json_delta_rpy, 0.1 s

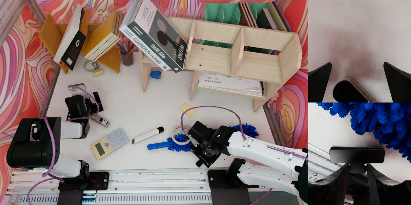R 76 -211 24, 7 6 -100, 67 -74 0, 33. L 358 339 48, 89 18 -43, 21 -98 2, 93. Camera -112 14 849, 50 0 -86, -1 -100 -1

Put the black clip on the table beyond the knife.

{"right": {"position": {"x": 4.4, "y": 5.9, "z": 18.6}, "rotation": {"roll": 0.7, "pitch": -0.6, "yaw": -0.2}, "grip": 0.00}}
